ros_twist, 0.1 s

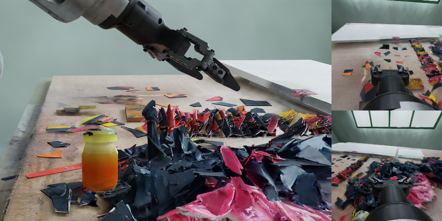R 421 -342 169, 79 22 -58, 26 -96 0, 102. L 430 388 130, 68 -8 -72, -7 -100 5, 79. Camera 236 -1100 284, 14 97 -20, 99 -14 1

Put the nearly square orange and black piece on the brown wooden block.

right_twist: {linear: {x: 0.000, y: 0.000, z: 0.000}, angular: {x: 0.00, y: 0.00, z: 0.00}}
right_gripper: {position: 0.102}
left_twist: {linear: {x: 0.036, y: 0.095, z: -0.077}, angular: {x: -0.05, y: 0.38, z: 0.33}}
left_gripper: {position: 0.078}
